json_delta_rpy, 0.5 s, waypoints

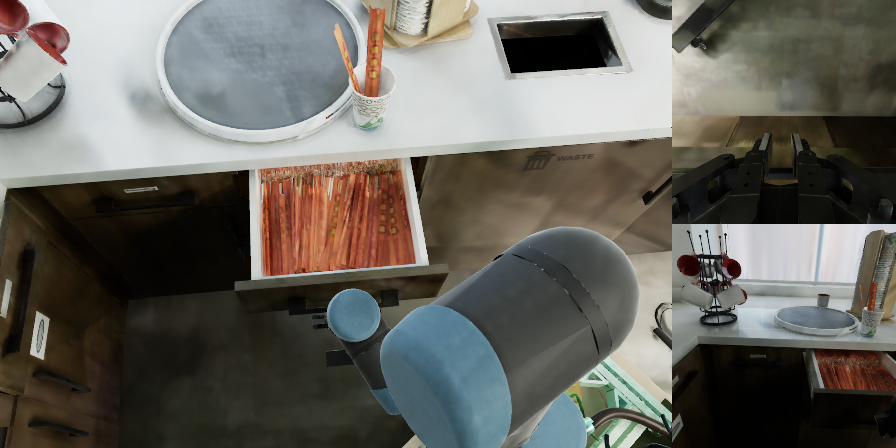R 345 68 -123, 21 -14 -97, 57 82 0, 19. Camera 124 278 918, 34 -29 -90, -65 -76 0

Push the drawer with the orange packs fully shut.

{"arm": {"position": {"x": 9.4, "y": -7.5, "z": -0.4}, "rotation": {"roll": 0.1, "pitch": 0.1, "yaw": -0.1}}}
